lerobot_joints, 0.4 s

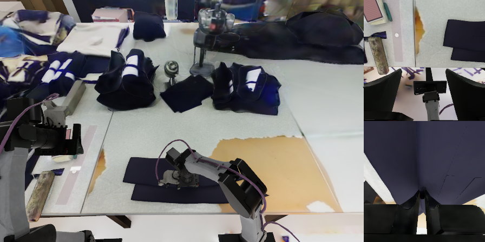R joints 44 112 75 -56 0 -48, 245 -113 28, -4 -5 -100, 100 3 -4, 9. L joints 11 84 111 -87 6 10, 275 348 327, 51 -1 -86, -2 -100 0, 87. Camera -60 -41 883, 63 -2 -77, -3 -100 0
{"right_j1.pos": 43.7, "right_j2.pos": 112.5, "right_j3.pos": 74.7, "right_j4.pos": -55.6, "right_j5.pos": 0.3, "right_j6.pos": -47.8, "right_grip.pos": 10, "left_j1.pos": 10.6, "left_j2.pos": 84.4, "left_j3.pos": 111.0, "left_j4.pos": -86.6, "left_j5.pos": 6.1, "left_j6.pos": 10.0, "left_grip.pos": 100}

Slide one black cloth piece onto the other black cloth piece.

{"right_j1.pos": 43.7, "right_j2.pos": 111.0, "right_j3.pos": 75.5, "right_j4.pos": -56.1, "right_j5.pos": 0.3, "right_j6.pos": -48.4, "right_grip.pos": 0, "left_j1.pos": 10.6, "left_j2.pos": 84.4, "left_j3.pos": 111.0, "left_j4.pos": -86.6, "left_j5.pos": 6.1, "left_j6.pos": 10.0, "left_grip.pos": 100}
